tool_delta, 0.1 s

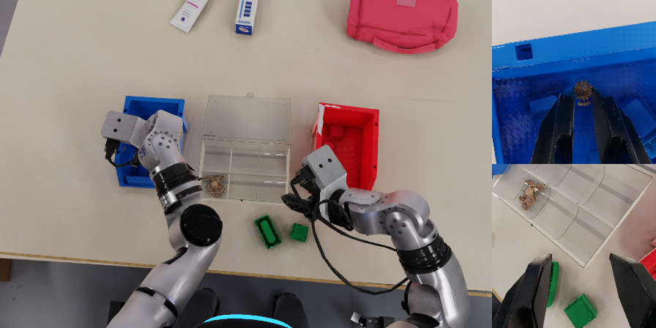R 89 668 159, -55 75 37, 78 30 55, 44. L -213 729 262, -48 87 9, 23 2 97, 13. Camera 767, 0 95 30, 100 0 0

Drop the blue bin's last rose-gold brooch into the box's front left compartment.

R500500500500500500501 L501501498500500500492
